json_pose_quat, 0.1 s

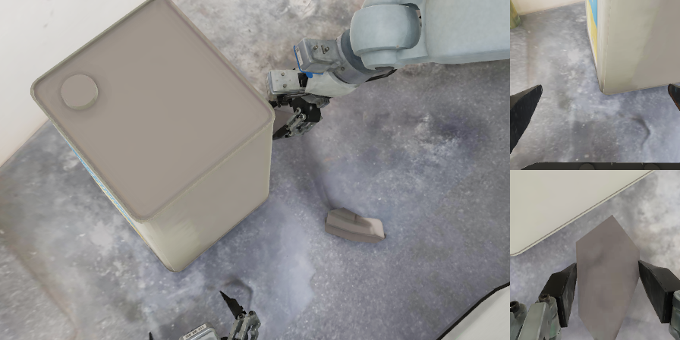R 474 -103 44, 25 44 -86, 87 -50 0, 53. L 291 206 221, 79 -13 -60, -16 -99 0, 101. Camera 155 203 1102, 24 -21 -95, -64 -76 0
{"right": {"position": [0.474, -0.103, 0.044], "rotation": [0.131, -0.834, -0.485, -0.229], "gripper": 0.053}, "left": {"position": [0.291, 0.206, 0.221], "rotation": [0.036, 0.891, -0.073, 0.448], "gripper": 0.101}}

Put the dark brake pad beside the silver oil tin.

{"right": {"position": [0.476, -0.101, 0.046], "rotation": [0.131, -0.832, -0.486, -0.231], "gripper": 0.012}}
